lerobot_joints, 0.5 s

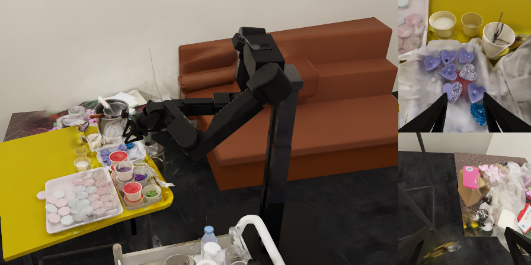R joints -5 8 0 -86 -1 0 35, 602 -267 -58, 83 -9 -56, -2 -99 13, 99. L joints 53 -9 -73 83 49 78 -46, 680 51 80, 73 12 -67, 20 -98 5, 46. Torso joints 13. Base. Camera 512 1689 1216, -7 -82 -56, -100 9 0
{"right_j1.pos": -5.1, "right_j2.pos": 7.8, "right_j3.pos": 0.0, "right_j4.pos": -85.9, "right_j5.pos": -0.5, "right_j6.pos": -0.4, "right_j7.pos": 35.2, "right_grip.pos": 99, "left_j1.pos": 52.7, "left_j2.pos": -9.2, "left_j3.pos": -73.0, "left_j4.pos": 82.9, "left_j5.pos": 48.6, "left_j6.pos": 78.4, "left_j7.pos": -46.3, "left_grip.pos": 46, "t1.pos": 12.8, "forward.pos": 0.0, "left.pos": 0.0, "turn_left.pos": 0.0}

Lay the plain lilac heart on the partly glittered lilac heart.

{"right_j1.pos": -5.1, "right_j2.pos": 7.8, "right_j3.pos": 0.0, "right_j4.pos": -85.9, "right_j5.pos": -0.5, "right_j6.pos": -0.4, "right_j7.pos": 35.2, "right_grip.pos": 99, "left_j1.pos": 46.8, "left_j2.pos": -4.7, "left_j3.pos": -66.6, "left_j4.pos": 77.3, "left_j5.pos": 41.2, "left_j6.pos": 72.2, "left_j7.pos": -43.4, "left_grip.pos": 47, "t1.pos": 12.8, "forward.pos": 0.0, "left.pos": 0.0, "turn_left.pos": 0.0}
